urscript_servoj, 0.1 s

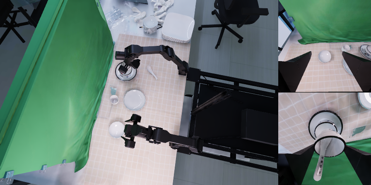R joints 14 125 125 -76 7 -150, 466 -200 159, 27 -7 -96, 29 96 1, 72. L joints -1 72 83 -49 1 1, 357 290 315, 78 -3 -63, -4 -100 0, 86. Camera 258 353 1322, 5 -29 -96, -98 -19 0
servoj([0.2529, 2.1826, 2.1891, -1.3293, 0.1294, -2.6101]) # right
rq_move(42) # right
servoj([-0.0199, 1.2595, 1.4444, -0.8624, 0.0201, 0.0142]) # left
rq_move(1) # left

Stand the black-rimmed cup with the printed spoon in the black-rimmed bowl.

servoj([0.2312, 2.1994, 2.2217, -1.3169, 0.1255, -2.7042]) # right
rq_move(161) # right
rq_move(0) # left
